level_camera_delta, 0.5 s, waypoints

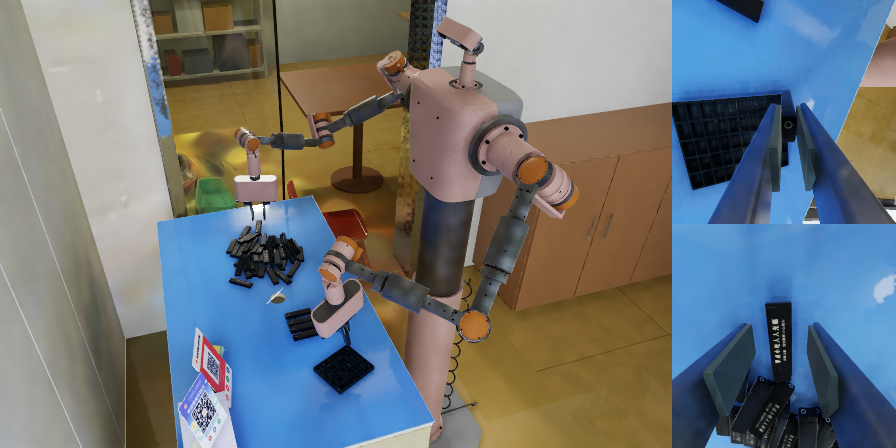R -282 1099 1657, 0 100 0, 100 0 3, 34. L 20 1043 1033, 12 94 33, 73 -31 62, 9. Camera 1141, 0 56 83, 100 0 0

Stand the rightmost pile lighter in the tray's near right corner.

R500500500500500500499 L502507499500500500491
